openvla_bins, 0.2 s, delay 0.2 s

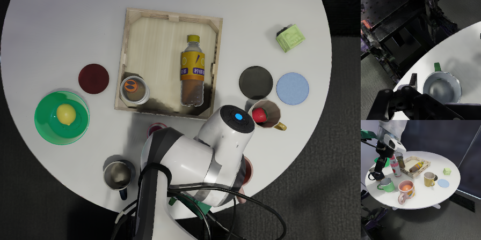R -6 181 911, -32 54 78, -75 -65 14, 88. Camera 1078, 1 -5 -100

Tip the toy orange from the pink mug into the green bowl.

128 128 129 127 129 128 255
